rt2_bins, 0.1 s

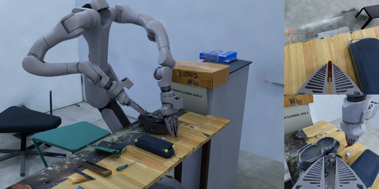R 311 -122 149, 63 39 -67, 53 -85 0, 32. L 505 -145 54, 24 -11 -96, -51 -86 -3, 9. Camera 882 -1666 849, -33 88 -34, 94 35 0

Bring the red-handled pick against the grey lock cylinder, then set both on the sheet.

0 128 128 128 128 128 128 255 128 128 127 129 130 127 255
